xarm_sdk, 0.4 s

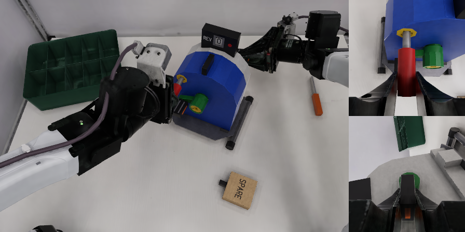R 487 -123 174, 39 89 -26, -10 -24 -97, 16. L 330 56 208, 80 -41 -43, -39 -91 14, 22. Camera -3 6 703, 50 7 -86, 4 -100 -5
right.set_servo_cartesian([486.7, -123.3, 174.0, -105.0, 0.0, -23.5])
right.set_gripper_position(159)
left.set_servo_cartesian([330.4, 55.7, 208.3, 161.5, -63.1, -6.8])
left.set_gripper_position(217)

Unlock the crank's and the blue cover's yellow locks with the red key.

right.set_servo_cartesian([486.7, -123.3, 174.1, -105.0, 0.0, -23.5])
right.set_gripper_position(37)
left.set_servo_cartesian([289.4, 74.0, 205.0, 174.9, -64.7, -17.6])
left.set_gripper_position(0)
